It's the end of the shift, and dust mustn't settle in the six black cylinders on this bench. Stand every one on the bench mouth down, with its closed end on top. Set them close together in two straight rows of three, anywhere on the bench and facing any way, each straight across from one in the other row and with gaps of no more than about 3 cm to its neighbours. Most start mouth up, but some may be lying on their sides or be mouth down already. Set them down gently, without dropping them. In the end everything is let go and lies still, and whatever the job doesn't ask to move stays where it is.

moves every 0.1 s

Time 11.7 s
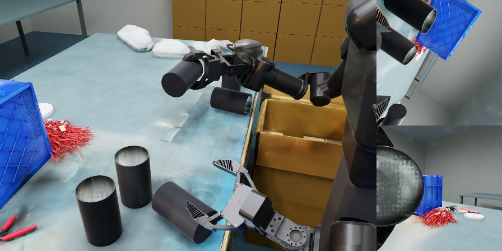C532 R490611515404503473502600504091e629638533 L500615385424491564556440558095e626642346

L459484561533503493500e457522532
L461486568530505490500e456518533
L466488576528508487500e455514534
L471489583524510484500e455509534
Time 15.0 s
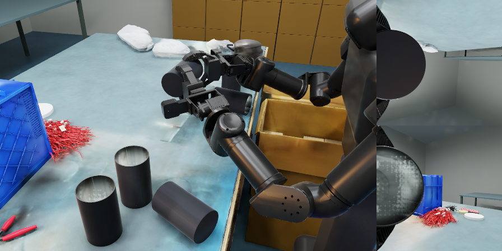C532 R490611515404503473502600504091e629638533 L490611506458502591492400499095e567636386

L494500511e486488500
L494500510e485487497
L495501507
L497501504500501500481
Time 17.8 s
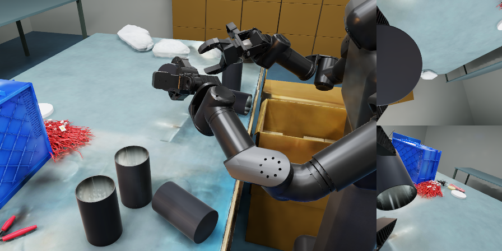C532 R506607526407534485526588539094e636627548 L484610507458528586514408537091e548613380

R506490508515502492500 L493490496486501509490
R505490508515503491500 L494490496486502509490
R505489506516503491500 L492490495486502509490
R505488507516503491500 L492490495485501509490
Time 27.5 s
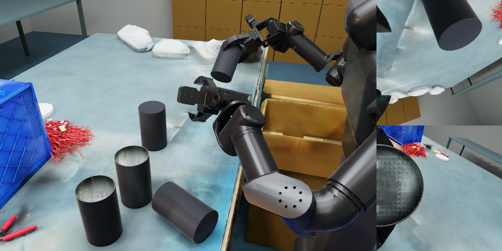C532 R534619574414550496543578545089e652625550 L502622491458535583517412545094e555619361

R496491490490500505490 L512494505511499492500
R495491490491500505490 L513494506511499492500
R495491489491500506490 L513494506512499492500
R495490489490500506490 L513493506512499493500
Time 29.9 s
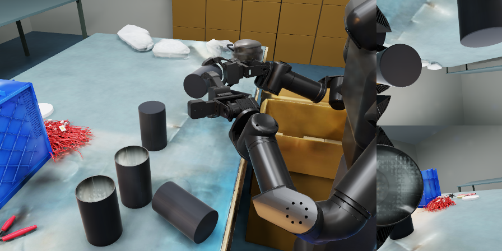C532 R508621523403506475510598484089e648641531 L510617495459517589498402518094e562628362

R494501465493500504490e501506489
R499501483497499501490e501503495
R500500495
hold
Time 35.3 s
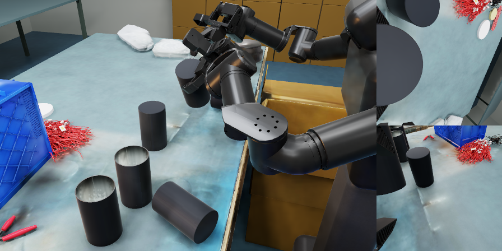C532 R507612529450574454552568552094e610601555 L498610500447559561541456579090e540594380

R501501504
R500500504
R500500503
R500500503
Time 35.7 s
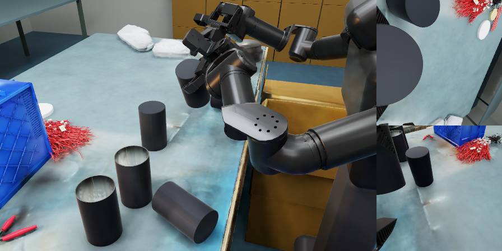C532 R507612530450574455553568552094e610600556 L498611500447559561541456580090e540594380

hold
hold
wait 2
R501504500501499499500e499498500
R505513499504496497500e498495501
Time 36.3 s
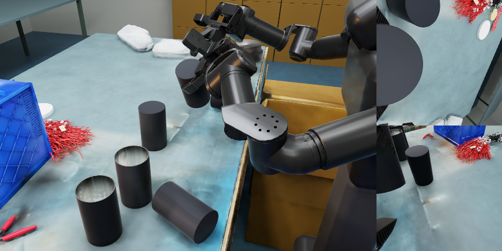C532 R507612530450574455553567552094e610600556 L498611500447559561541456580090e540594380

R510524499508493494500e498491502
R516534503510490492500e498487503
R522540510512489490500e499484504
R528544518513489488500e500483505
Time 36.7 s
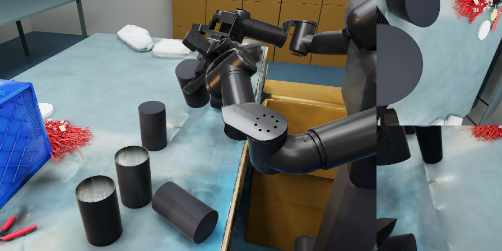C532 R515627532467586461551551569094e610594557 L498611500447559561541456580090e540594380

R533543524513489488500e501483505
R537540531512491487500e503484505
R538534534510493488500e504486505
R535527532509494490500e504488504
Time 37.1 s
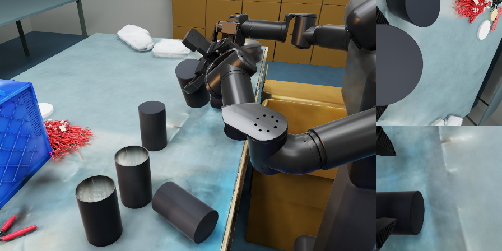C532 R530642544487595472547531582094e611589559 L498611500447559561541456580090e540594380

R528519527507496492500e504491503
R517510516504498495500e502494502
R507504507e501498501
R501501501
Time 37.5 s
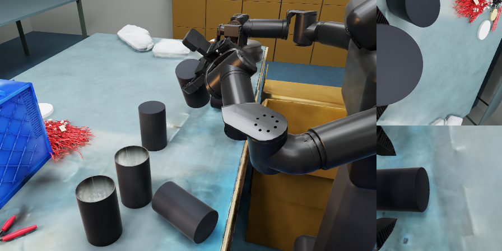C532 R536646550493597477547524585094e612586560 L498611500447559561541456580090e540595380

hold
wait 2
L497506495498501502490e501502497
L491520481492502506490e503510489
L484538462485502511490e506518480
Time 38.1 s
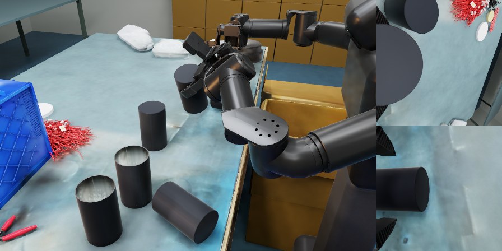C532 R536646550493597477547524585094e612586560 L496616495444560557545465582090e541597378

L480550447480502513490e509523473
L480554441478502512490e511523472
L483546445480501510490e511519475
L489530462487500507490e508512483
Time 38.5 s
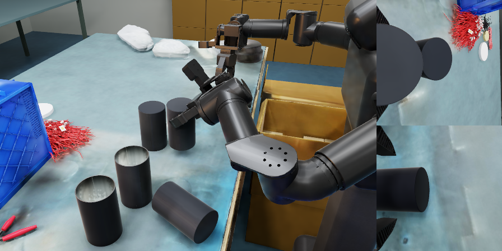C532 R536646550493597477547524585094e612586560 L488636474435564540550497586090e545604369

L496512484495500503490e504505492
L500501496
L500498499
hold
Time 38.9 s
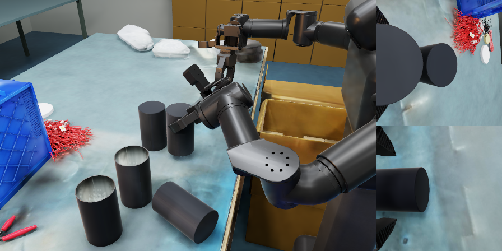C532 R536646550493597477547524585094e612587560 L488637472434564539550500586090e546606367

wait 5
R501505500 L497502498
R501510500 L494505495
R501513498 L492507493
R500512497e499495500 L491507493
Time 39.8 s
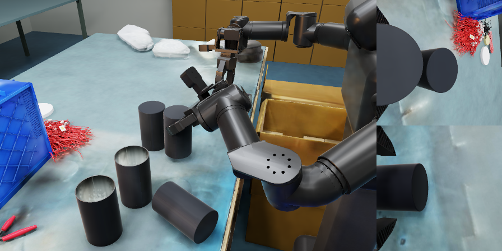C532 R536650549493597477547524585094e612588560 L486639470434564539551500586090e546606365

R500512497e499492501 L492508494
R502511501 L493508494
R502512501 L496509495
R501513499 L497509497
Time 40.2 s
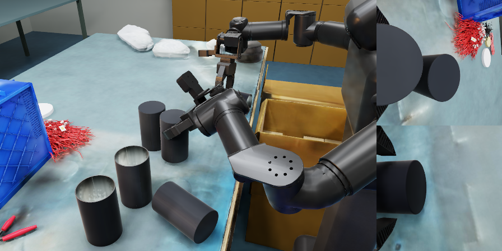C532 R536655549493597477547523585094e611587560 L483641468434564539551500586090e547606364

R500512497 L499509499
R499512496 L499507499
R499512495 L500504500500500500514
R499512495 L500502500500500500505
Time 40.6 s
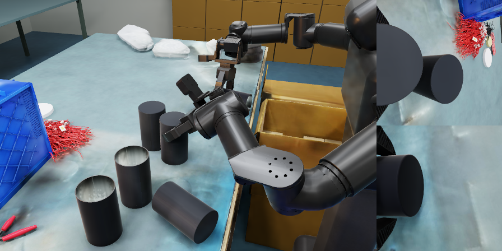C532 R536660548493597477547523585094e611589559 L483643468434564539551500586091e547607364

R499512496e498500499 L501501499
R499512495e497499499 L502500499
R500510497 L504496498
R500508497 L505493497
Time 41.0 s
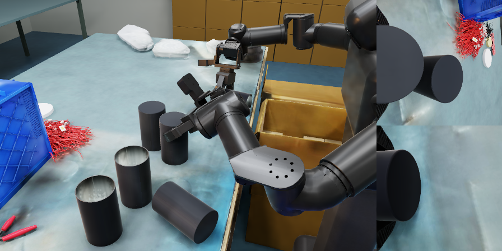C532 R536665547493597477547523585094e611589559 L484642467434564539550500586094e547606363

R500505498499499500482 L506490497
R499502498499499500482 L507488497
R499500499500500500484 L507488497
R500500500500500500491 L507488496
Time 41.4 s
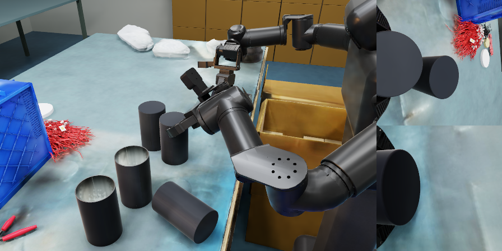C532 R536666546494597477546524585086e610590559 L486637465434564539550500586094e547605361

R500496500500500500491 L507489496
R500493500500500500491 L506489496
R499488500500500502490 L504490495
R498485500500499503490 L503489494
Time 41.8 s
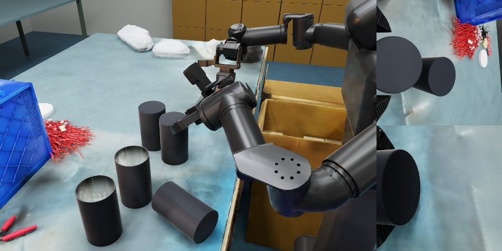C532 R536663546493597477545524586086e612589560 L488632463434564539550500586094e547603359

R497484500500497508490 L502489493
R495483498500495513490 L501489493
R496484498500494515490 L500491492
R495484496500494515490 L499491492
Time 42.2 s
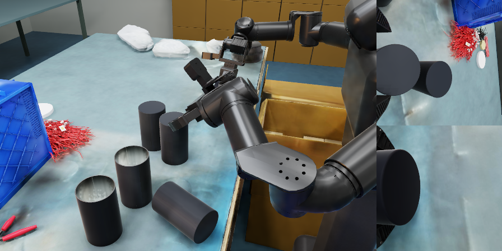C532 R534658545478595476534531589086e619588563 L489628460434564539551500586094e547601357

R495484496501494515490 L499491491
R495484496501494515490 L498491491
R496484495500494514490 L498492491
R496484496500494514490 L498492491
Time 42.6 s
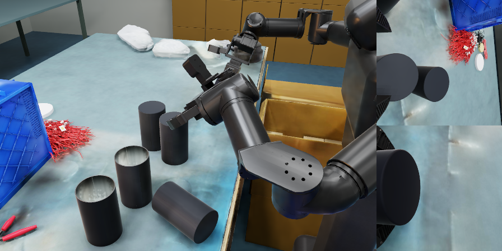C532 R531652544461588474519535592086e629586566 L488624457433564538550500586094e547599354

R495484496501494514490 L497492491
R495485496501494515490 L496492491
R495485495500493515490 L497492491
R496486496501494514490 L497492490
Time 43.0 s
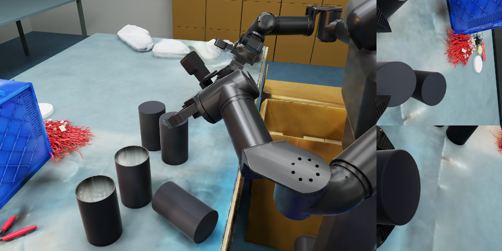C532 R528646542446579471503537593086e639584567 L486621453434564539550500586094e548597351

R495486496501494514490 L496493490
R495486495501494514490 L496493491
R495486496501494514490 L496493491
R495487496500493514490 L496493490
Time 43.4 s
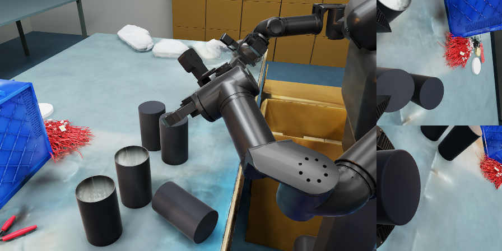C532 R525640540433566466487535593086e646582568 L485618449434564539551500586094e549594349

R495489496500494513490 L495493490
R495489496501494513490 L495493491
R498493497501496508490 L497496494
L499499498
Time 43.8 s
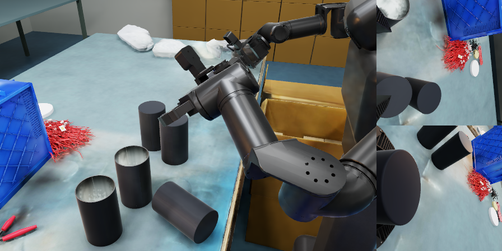C532 R524637539427557462476531592086e649581568 L483615446433564539550500586094e549593347

hold
hold
hold
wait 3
R493499499500500502490e496503500
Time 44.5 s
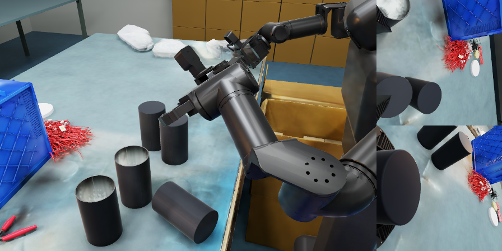C532 R523637539427556462476531592086e648582568 L483616446434564539550500586094e549593347

R474497494500498508490e484513500
R450496483501495516490e468527498
R436494470501493521490e456539493
R435493456500490524490e451546486
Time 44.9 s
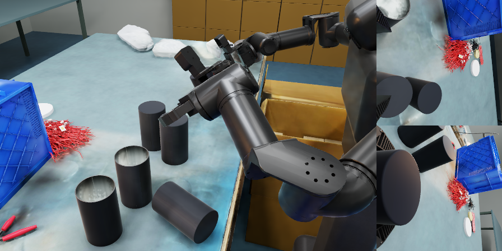C532 R503634531418537456461520590086e636592565 L483616446434564539550500586094e549593347

R441492444500489525490e450548479
R452493436500489524490e453546473
R466494434500488522490e460541470
R479497444500490517490e470532473
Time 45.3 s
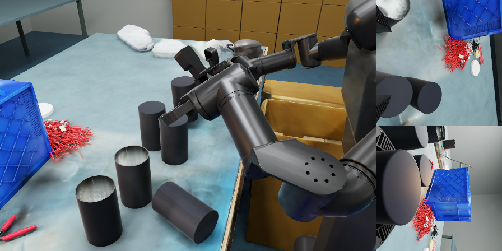C532 R486630505419510442442503581086e620609556 L483616446434564539551500586094e549593347

R489500466499495509490e482519482
R496501487499498503490e493508492
R499500498
R499499499
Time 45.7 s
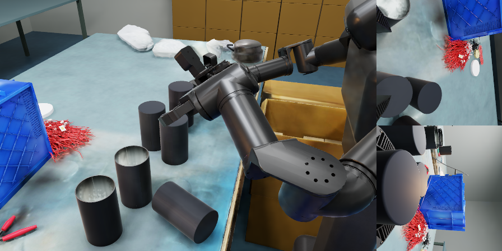C532 R484631500421506439439500579086e616613552 L483616446434564539551500586094e549593347

R499498498
R499499498
R499499498
hold
hold
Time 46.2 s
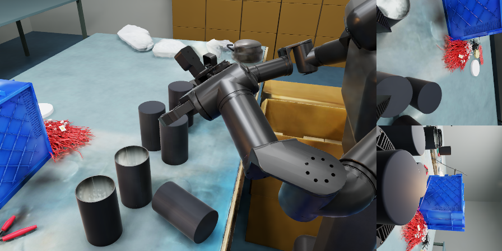C532 R484631499421505439439500579086e616613552 L483616446434564539551500586094e549593347

hold
L481514470501491499500e509505487
L449538410501477499500e528511462
L444545387499474500500e534510456
L473527433498485499500e520505476
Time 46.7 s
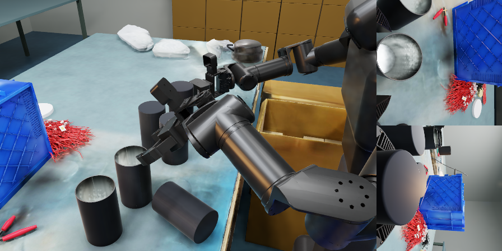C532 R484631499421505439439500579086e616613552 L468627417426564521528500596094e558596336

L496507485500497499500
hold
hold
L499500498
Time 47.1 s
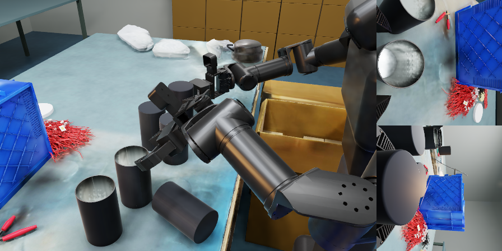C532 R484631499421505439439500579086e616613552 L467628415427565521527500596094e559596335

L499500498
hold
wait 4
R498503498 L497504502
R496507495 L494508503
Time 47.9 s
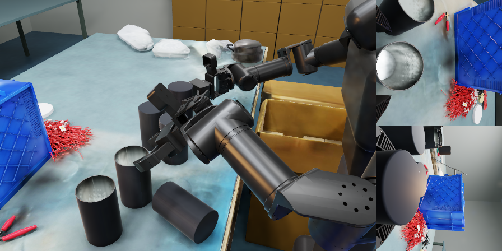C532 R484631499421505439439500580086e615614551 L466629415426564520527500596094e558596335

R495509493 L494512505
R495510493 L494513505
R496511494 L493513505
R497511494 L493513504
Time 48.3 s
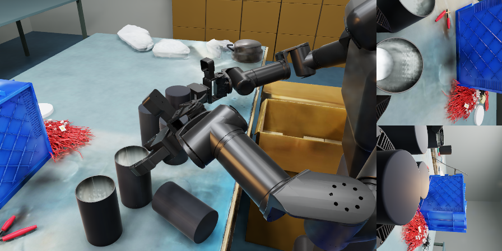C532 R481634496420505440439500580086e613616549 L463633416426564520527500596094e557598337

R498512496 L493512504
R499511497 L494512504
R500509499 L493512504
R501507498 L492512504
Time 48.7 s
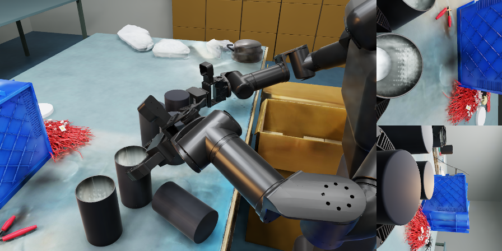C532 R481638496420505440440500580086e612617547 L460638417426564520527500596094e556600339

R501504499500500500514 L492511504
R501502499500500500509 L492510505
R502501500500500500508 L493508504
R503501501500500500505 L494507504
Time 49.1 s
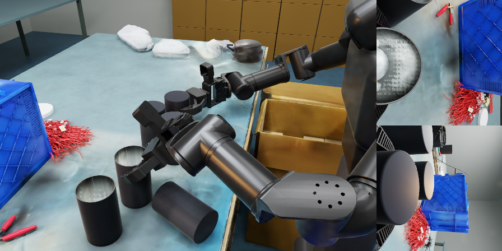C532 R481638495420504440440500580094e612617547 L457642418426565520527500596094e555601342

R506499503 L496503503500500500482
R508497507 L499501503500500500482
R510496509 L500499502500500501484
R511496509 L500500502500500500490
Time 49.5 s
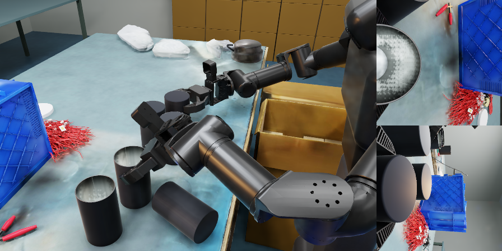C532 R484635497420504440440500580095e615616550 L456642418426564520526500596087e555601342

R512496509 L500496502500500500490
R512495509 L500493501500500500490
R511495508 L500488503507498498490
R509494508 L499484504513496497490
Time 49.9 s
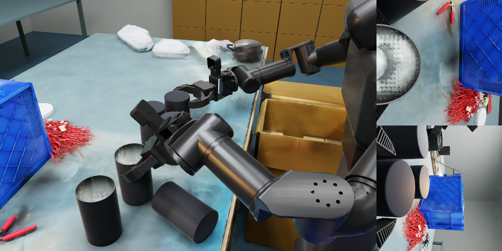C532 R488632500420504440440500580095e619614553 L456640419427565523525493597087e555601342

R507491506 L497484503516495497490
R506489504 L498486504516496496490
R503488501 L499487506515496495490
R501487499 L498486505515495495490
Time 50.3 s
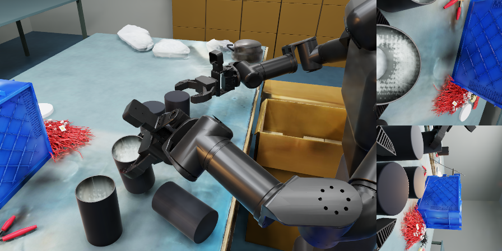C532 R489627501420504440440500580095e621611555 L456635422430564533517471594087e556602340

R499488497 L498486506516495496490
R498488496 L498486507516496496490
R497489494 L498487507515497495490
R497489493 L497487507515496495490
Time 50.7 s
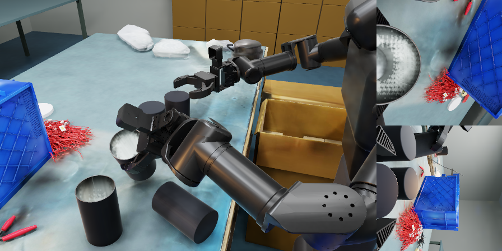C532 R488622499420504440440500580095e620610556 L456630424432560542509450586087e557603340

R497490491498501497500 L498487508516496495490
R497491489496502495500 L499488510516497495490
R497491487492503491500 L499487509515497496490
R497492486488504488500 L499487510515497496490
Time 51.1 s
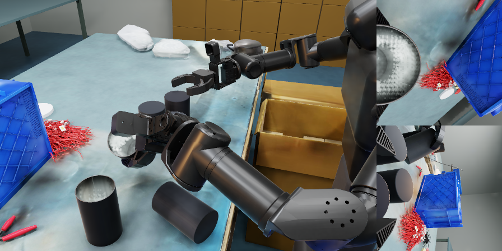C532 R486619496418507444445514582095e618608556 L455625427434555552501432573087e558606340

R498492485487504487500 L500488511516497495490
R498493485488504487500 L500488511516498495490
R497492486488504487500 L500488510515498496490
R497492485487503487500 L500488509515497496490
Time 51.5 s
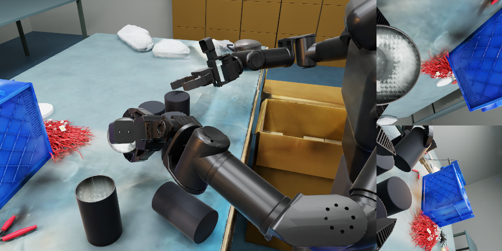C532 R485616491416513448456539581095e616608555 L455621431436547560493418557087e559609341

R498493485487502488500 L501488511516498496490
R498494485486502488500 L502488512516498496490
R498495486486502488500 L502488511515498496490
R497495486486502488500 L503488511515499496490
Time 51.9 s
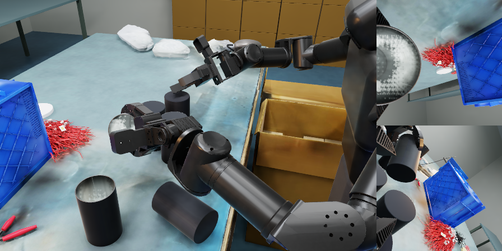C532 R483613485417517448468562571095e612609552 L456617435436537568486408537087e561613342

R496495487486502488500 L503488511516499497490
R497495486486502489500 L503489511516498497490
R497495487485502489500 L504490512515498496490
R497496487484502489500 L505489512515498497490
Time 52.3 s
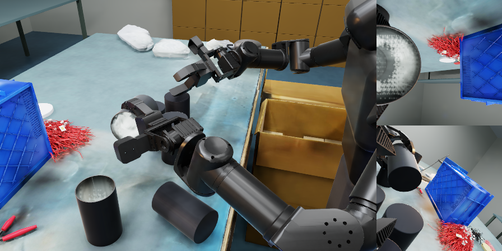C532 R482611480418519447480579558095e608611549 L456614439436527572481404519087e563617344

R497496488485502490500 L505489511511499498490
R497496488485501491500 L505491511506500499490
R498498492491501495500 L503492507
R498500494492501495500 L503492507
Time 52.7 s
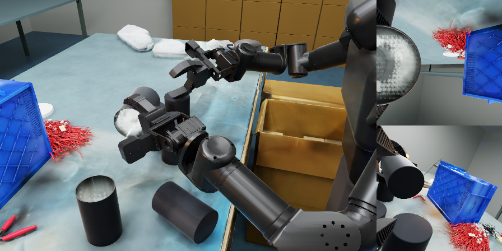C532 R481608476419518445493591541095e606614545 L458611443436520574479403509087e563620346

R498498491489501494500 L503492507
R498497491489502494500 L504491508
R498497491488502493500 L504490509
R498494488485502492500 L505489511
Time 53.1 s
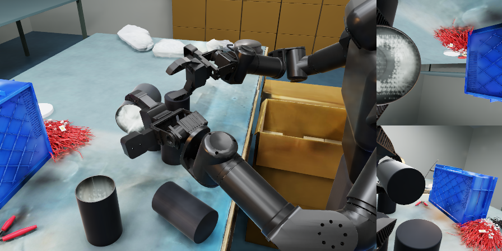C532 R479606473418516445503597524095e604617542 L459609445436520574479403509087e563620347

R497493487483503492500 L506488512
R496493487482504493500 L506488512
R496492487482505493500 L505488512
R497492487483505493500 L506488512
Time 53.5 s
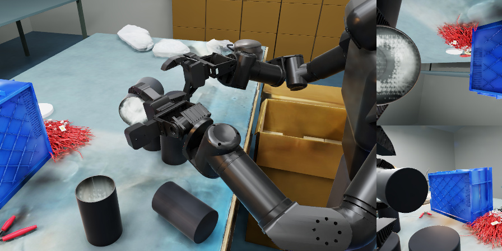C532 R477604470416512447513599501095e603622536 L461606449436520574479403509087e562621349

R500495491490502496500 L504491508
R501499496497500499500 L502495504
L500497501
R501501498 L500497501
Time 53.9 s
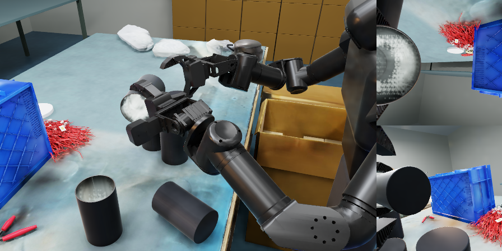C532 R477602468415510448517598492095e602624533 L462605450436520574479403509087e561621350

R501501498 L501497501
R501501498 L501497501
R501501498 L501497501
hold
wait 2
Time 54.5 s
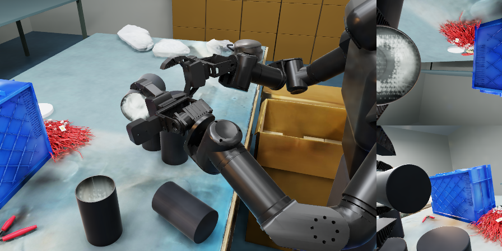C532 R477602468415510448517598492095e602624533 L462604451436520574480402508087e561621350

hold
R496501496
R491502493
R488503492500499500500
R488503493
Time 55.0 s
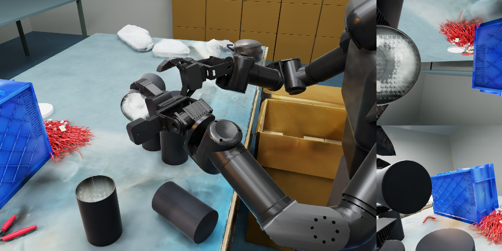C532 R474603465416510447517598492095e599624530 L462604451436520574480402508087e561621350

R488503494
R488502493500499499500
R488501493
R487501494
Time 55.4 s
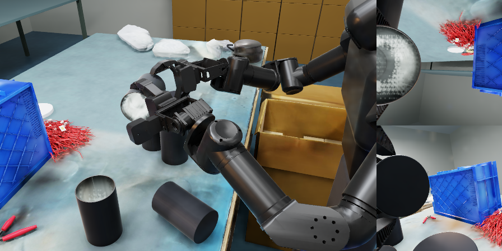C532 R469604461416511446517598492095e595622527 L462604451436520574480402508087e561621350

R488502492
R488502493
R488501493
R487501494
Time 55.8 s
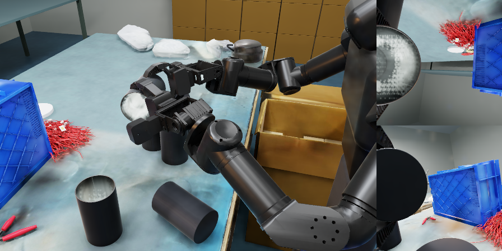C532 R465605458417511446517598492095e592620524 L462604451436520574480402508087e561621350

R489501495e491490499
R492501497e493490502
R495501500501501500481
R496502504500501500481
